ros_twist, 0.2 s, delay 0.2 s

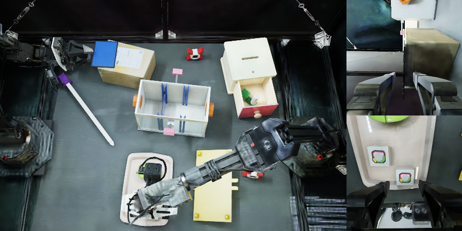R -206 36 55, 0 0 -100, -7 -100 0, 52. L 308 251 101, -6 -100 0, -2 0 -100, 30. Camera -308 -24 1066, 37 0 -93, 0 -100 0

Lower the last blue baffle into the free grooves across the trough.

right_twist: {linear: {x: 0.000, y: 0.000, z: 0.000}, angular: {x: 0.00, y: 0.00, z: 0.00}}
right_gripper: {position: 0.052}
left_twist: {linear: {x: -0.002, y: 0.004, z: 0.000}, angular: {x: 0.00, y: 0.02, z: -0.04}}
left_gripper: {position: 0.000}
